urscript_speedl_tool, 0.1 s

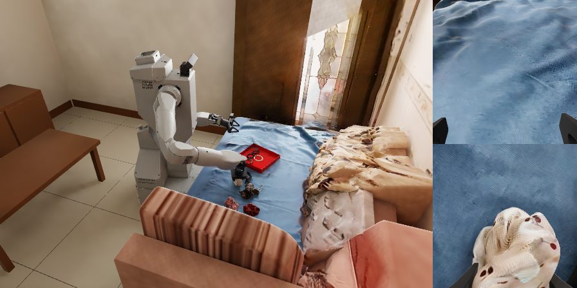R 141 1277 1446, -4 95 32, 99 1 11, 44. L 178 1229 2026, 93 34 -13, -15 2 -99, 89. Base. Camera 1302, 0 56 83, 100 0 0

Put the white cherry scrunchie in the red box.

speedl(in_tool([0.007, -0.011, -0.005, 0.07, -0.01, 0.01]), a=5) # right
rq_move(148) # right
speedl(in_tool([0.000, 0.000, 0.000, 0.00, 0.00, 0.00]), a=5) # left
rq_move(2) # left
set_base([0.000, 0.000, 0.00])
